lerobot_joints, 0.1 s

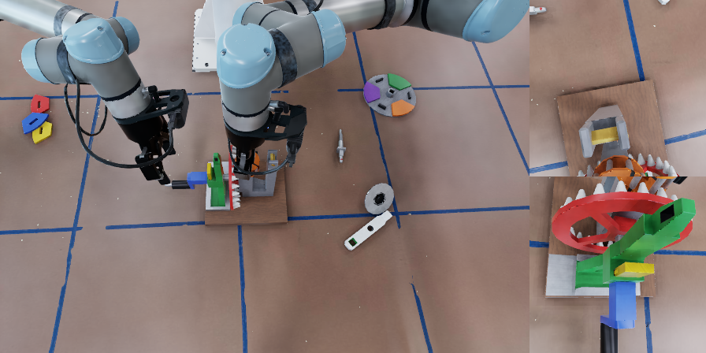R joints 37 -63 101 -70 104 -21, 511 -162 128, 28 21 -94, 96 -5 28, 86. L joints -39 -150 -79 -80 -116 -139, 530 11 172, 0 1 -100, 97 -22 0, 51. Camera 863 -5 804, -43 7 -90, 7 100 4
{"right_j1.pos": 37.0, "right_j2.pos": -62.9, "right_j3.pos": 101.0, "right_j4.pos": -69.8, "right_j5.pos": 104.3, "right_j6.pos": -20.5, "right_grip.pos": 98, "left_j1.pos": -38.6, "left_j2.pos": -149.7, "left_j3.pos": -79.4, "left_j4.pos": -80.1, "left_j5.pos": -115.8, "left_j6.pos": -138.7, "left_grip.pos": 58}

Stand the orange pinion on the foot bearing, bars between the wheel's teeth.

{"right_j1.pos": 37.0, "right_j2.pos": -62.9, "right_j3.pos": 101.0, "right_j4.pos": -69.8, "right_j5.pos": 104.3, "right_j6.pos": -20.5, "right_grip.pos": 99, "left_j1.pos": -38.3, "left_j2.pos": -150.1, "left_j3.pos": -78.9, "left_j4.pos": -80.2, "left_j5.pos": -115.8, "left_j6.pos": -138.9, "left_grip.pos": 12}
